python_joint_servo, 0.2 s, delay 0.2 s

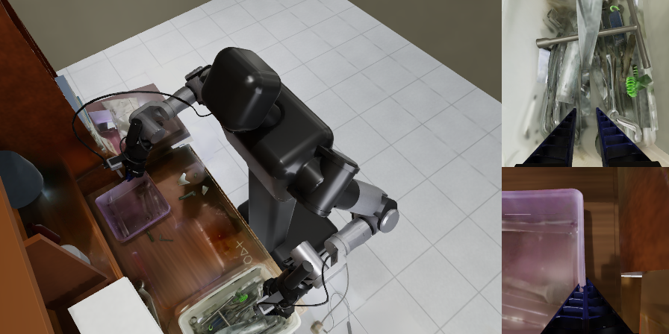R joints 2 -45 -1 -112 -37 61 -77, 391 -379 49, 60 2 -80, 3 -100 0, 2. L joints 33 22 10 -139 29 64 92, 245 321 52, 58 -3 -82, -6 -100 0, 28. Camera 374 418 1239, -30 -40 -86, -80 60 0
right.servo_j([0.036, -0.778, -0.019, -1.949, -0.645, 1.056, -1.343])
right.gripper.move(0.002)
left.servo_j([0.580, 0.379, 0.173, -2.432, 0.498, 1.122, 1.609])
left.gripper.move(0.028)

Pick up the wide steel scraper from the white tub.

right.servo_j([0.049, -0.797, -0.041, -2.012, -0.669, 1.100, -1.324])
right.gripper.move(0.000)
left.servo_j([0.458, 0.417, 0.148, -2.376, 0.474, 1.295, 1.551])
